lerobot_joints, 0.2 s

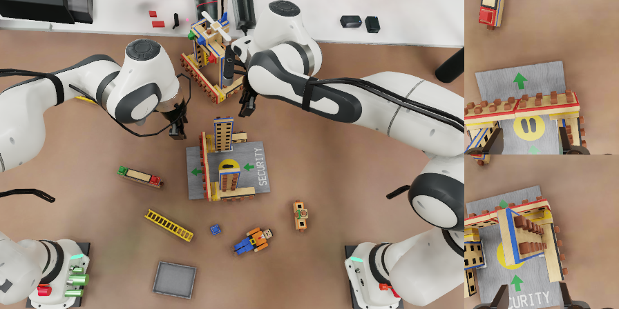R joints 35 18 7 -94 11 114 -49, 463 -70 290, -11 22 -97, 99 -7 -13, 52. L joints -34 2 -12 -117 -8 121 -130, 392 116 272, -4 -13 -99, 100 -2 -4, 55. Camera -12 -4 1117, 35 -4 -93, 0 -100 4
{"right_j1.pos": 34.8, "right_j2.pos": 17.9, "right_j3.pos": 7.0, "right_j4.pos": -94.0, "right_j5.pos": 11.1, "right_j6.pos": 114.0, "right_j7.pos": -48.9, "right_grip.pos": 58, "left_j1.pos": -33.7, "left_j2.pos": 2.0, "left_j3.pos": -12.3, "left_j4.pos": -117.4, "left_j5.pos": -7.7, "left_j6.pos": 121.4, "left_j7.pos": -129.5, "left_grip.pos": 62}

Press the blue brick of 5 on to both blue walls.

{"right_j1.pos": 41.1, "right_j2.pos": 21.5, "right_j3.pos": 7.7, "right_j4.pos": -84.6, "right_j5.pos": -0.7, "right_j6.pos": 106.4, "right_j7.pos": -45.3, "right_grip.pos": 58, "left_j1.pos": -31.9, "left_j2.pos": -6.2, "left_j3.pos": -10.1, "left_j4.pos": -132.3, "left_j5.pos": -15.4, "left_j6.pos": 128.7, "left_j7.pos": -116.0, "left_grip.pos": 62}
